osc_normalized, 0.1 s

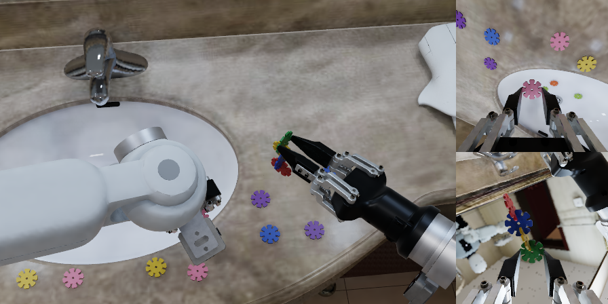R 503 -148 278, 70 72 0, -66 65 38, 31. L 513 -23 88, 31 -11 -94, -40 89 -23, 31. Camera 82 -33 963, 52 -4 -85, -8 -100 0

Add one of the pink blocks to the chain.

[0.000, 0.000, 0.000, 0.000, 0.000, 0.000, 0.67, -0.009, 0.026, 0.087, -0.029, -0.101, -0.052, 0.66]
